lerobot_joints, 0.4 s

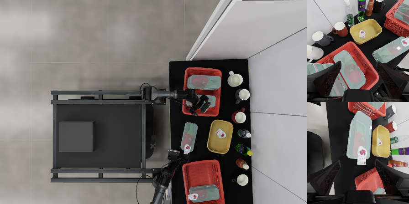R joints 67 57 -40 -23 46 -11, 149 -95 152, 46 42 -78, 88 -9 47, 98. L joints -4 67 -67 -22 67 43, 277 219 225, 43 -37 -82, -66 -75 0, 99. Camera -14 244 2011, -2 1 -100, 100 -1 -2
{"right_j1.pos": 66.7, "right_j2.pos": 57.3, "right_j3.pos": -40.1, "right_j4.pos": -23.2, "right_j5.pos": 45.6, "right_j6.pos": -11.2, "right_grip.pos": 99, "left_j1.pos": -4.0, "left_j2.pos": 67.1, "left_j3.pos": -67.0, "left_j4.pos": -21.7, "left_j5.pos": 66.5, "left_j6.pos": 42.9, "left_grip.pos": 99}

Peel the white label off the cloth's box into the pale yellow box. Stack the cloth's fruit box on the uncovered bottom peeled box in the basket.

{"right_j1.pos": 81.7, "right_j2.pos": 50.8, "right_j3.pos": -31.6, "right_j4.pos": -47.9, "right_j5.pos": 51.7, "right_j6.pos": 3.2, "right_grip.pos": 100, "left_j1.pos": -12.4, "left_j2.pos": 72.3, "left_j3.pos": -62.7, "left_j4.pos": -30.4, "left_j5.pos": 64.8, "left_j6.pos": 59.7, "left_grip.pos": 100}
